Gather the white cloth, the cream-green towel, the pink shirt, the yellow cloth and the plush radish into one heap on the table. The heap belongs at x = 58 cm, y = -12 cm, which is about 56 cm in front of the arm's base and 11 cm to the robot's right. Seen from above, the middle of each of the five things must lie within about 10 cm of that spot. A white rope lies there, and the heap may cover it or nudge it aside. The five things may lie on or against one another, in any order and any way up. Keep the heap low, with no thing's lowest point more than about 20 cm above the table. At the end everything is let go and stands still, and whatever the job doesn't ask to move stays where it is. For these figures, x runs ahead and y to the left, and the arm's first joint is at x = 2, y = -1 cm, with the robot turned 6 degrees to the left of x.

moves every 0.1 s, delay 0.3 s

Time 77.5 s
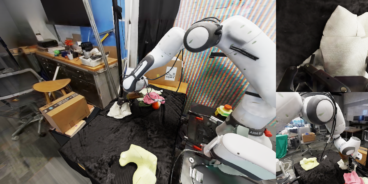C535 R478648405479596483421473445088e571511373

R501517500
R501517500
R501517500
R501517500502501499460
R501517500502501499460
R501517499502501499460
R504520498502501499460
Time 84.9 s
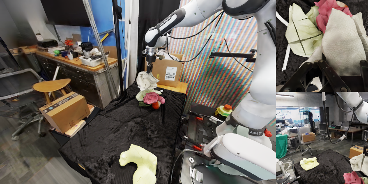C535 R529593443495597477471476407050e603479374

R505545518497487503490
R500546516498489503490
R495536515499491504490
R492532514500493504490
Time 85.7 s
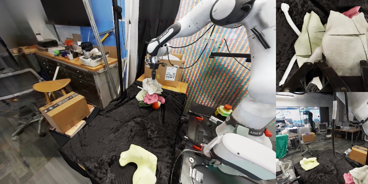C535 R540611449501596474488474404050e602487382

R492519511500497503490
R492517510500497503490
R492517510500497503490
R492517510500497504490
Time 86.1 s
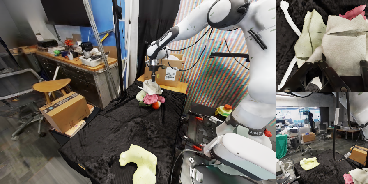C535 R539616449500596474489474404050e601490384

R492517510500497504490
R492515510500497503490
R492512510500497503490
R492510509500497503490
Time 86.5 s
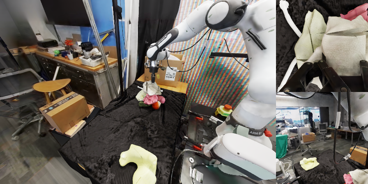C535 R539619450500596474489474404050e600491385

R493509509500497503490
R493509509500497503490
R493509509500497503490
R493509509500497503490
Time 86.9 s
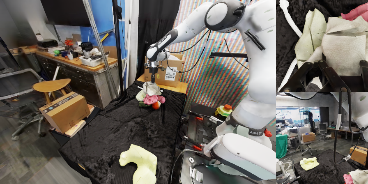C535 R539620450500596474489474404050e600492386

R493509509500497503490
R493509508500497503490
R494509507500497503490
R495507505500498502490
R496504504
R496503504
R496502503
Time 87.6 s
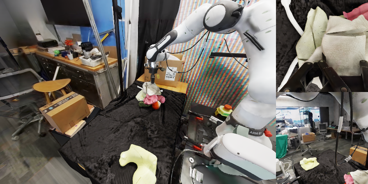C535 R538621451500597474491474404050e600493387

R497502503
R497502502
R497502502
R497502502
R497502502
R497502502
R497502502
R497502502
R498501501
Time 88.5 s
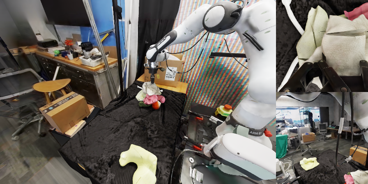C535 R538621452499597474491474404050e600494387

hold
hold
hold
R499499500500500501538
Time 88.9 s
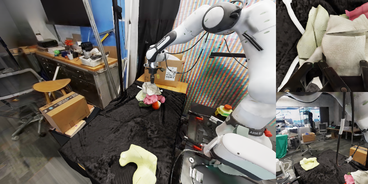C535 R538622452499597474492474404050e599494387

R499498500500500501538
R499496500500500501538
R499494499499500501531
R499488498499500501521
R499481498499500501512
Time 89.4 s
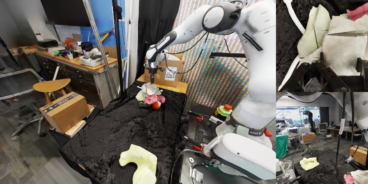C535 R538622452499597474492474404062e599494387

R500467496
R501454494
R501441477
R499434461
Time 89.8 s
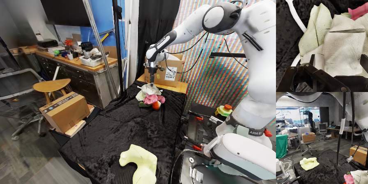C535 R537621453498597475493475403088e600494387

R498448447498503499500
R499465437499505499500
R501480433499507498500
R504490447500506498500
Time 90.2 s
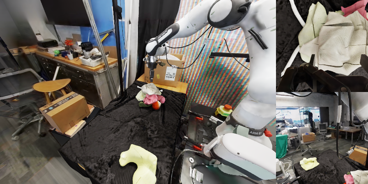C535 R534608451498597476495476403088e601488383

R503494449501507499500
R501496449502508500500
R500496445502509500500
R501494454502508499500
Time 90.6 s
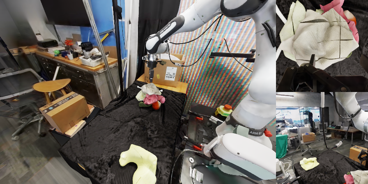C535 R532603437498597476493476403088e603480375

R501493453502508499500
R501493451502508500500
R500494446502508500500
R502493455502507500500
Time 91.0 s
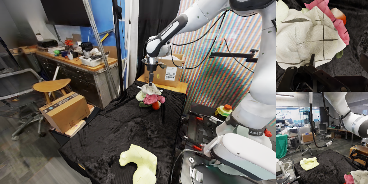C535 R530604426498597478489478403088e603476369

R502493454502508499500
R502493453502509499500
R500494448503509499500
R502494457502508500500
